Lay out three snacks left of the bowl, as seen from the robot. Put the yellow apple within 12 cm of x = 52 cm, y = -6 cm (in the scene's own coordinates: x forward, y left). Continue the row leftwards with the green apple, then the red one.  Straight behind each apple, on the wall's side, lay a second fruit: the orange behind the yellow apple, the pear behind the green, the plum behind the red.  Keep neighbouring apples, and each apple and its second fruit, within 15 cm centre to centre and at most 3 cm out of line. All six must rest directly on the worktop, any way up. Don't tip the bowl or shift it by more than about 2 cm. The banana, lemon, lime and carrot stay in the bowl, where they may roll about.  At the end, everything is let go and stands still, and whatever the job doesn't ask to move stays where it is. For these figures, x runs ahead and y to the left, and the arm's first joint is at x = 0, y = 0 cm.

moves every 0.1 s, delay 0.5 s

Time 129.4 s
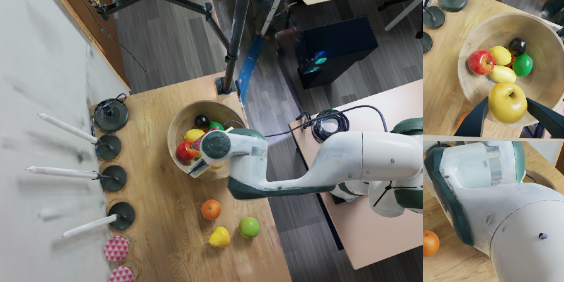C579 R502738281500600501578499562077e619647268

R510504493498503499500
R509503494498503500500
R507500494
R506498494
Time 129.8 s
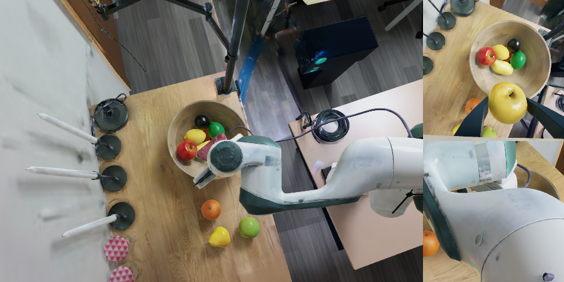C579 R507725274499600502577499563077e626645266

R504496494
R502497495
R500498498
hold
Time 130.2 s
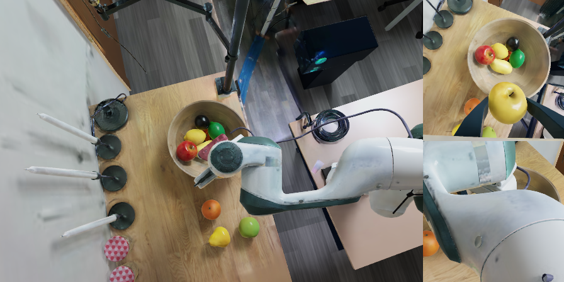C579 R508727274501600502578498562077e626645265

R498502500
R498502500
R498501500
hold
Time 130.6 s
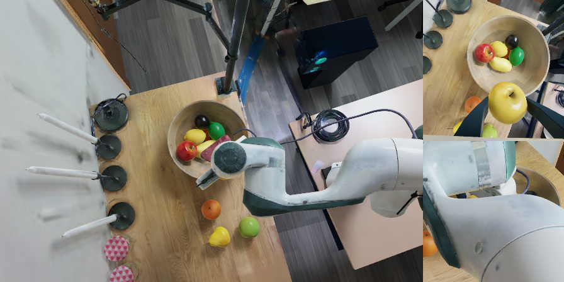C579 R509726272500600500579500561077e628644265

hold
hold
hold
hold
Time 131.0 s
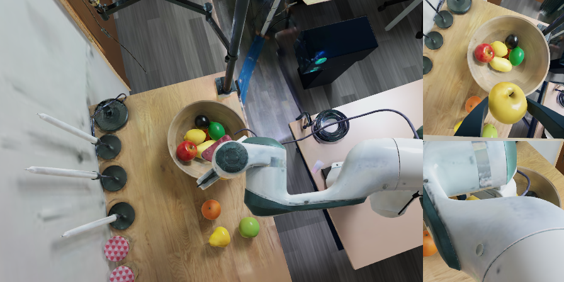C579 R509726272500600500579500561077e629644265

hold
R505508489500501500500
R511516478500502500500
R518524469500504500500
R519522472500504500500
R524521471501504500500
R527519471501505500500
R530519469501505501500
R527515475501504501500
R526518476501504501500
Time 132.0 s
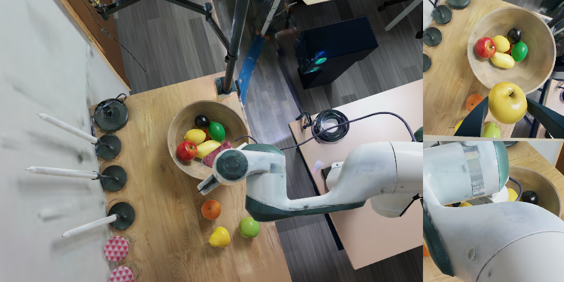C579 R511732265500600499581500559077e629644264

R525522477500505501500
R526528475500506501500
R522523480501504501500
R520528484501504501500
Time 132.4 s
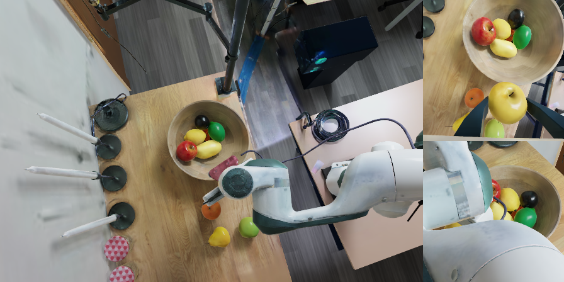C579 R515738257501600500583500556077e631643263

R516530488501503501500
R514531491501503501500
R512530493
R509523495
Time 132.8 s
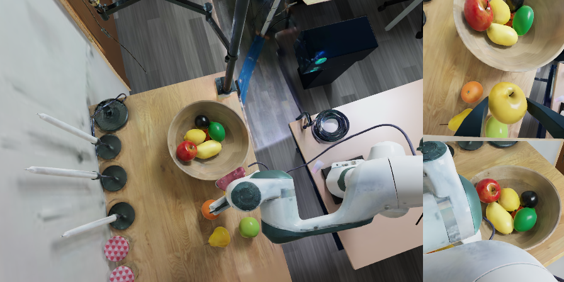C579 R521747248501600499585500552077e634643261

R505520496
R503518498
R502517499
R502516499
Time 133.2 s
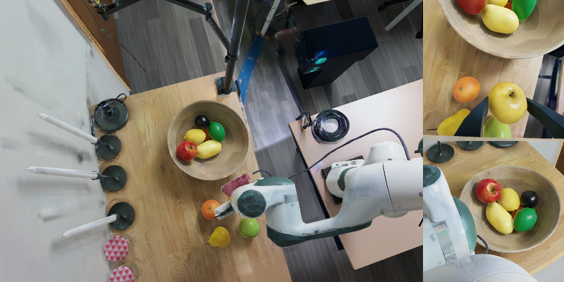C579 R525754245500600499587500550077e634643261

R502514499
R501512500
R501512500
R501511500
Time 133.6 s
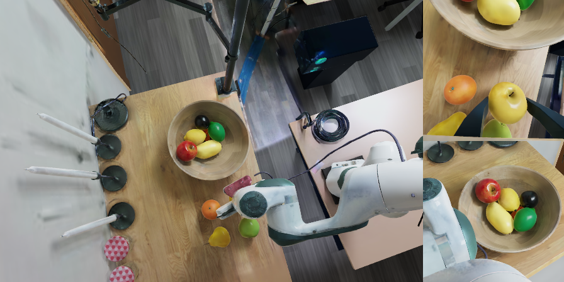C579 R526761244500600499587501549077e632643261

R502509500
R502508501
R502506501
R502504501
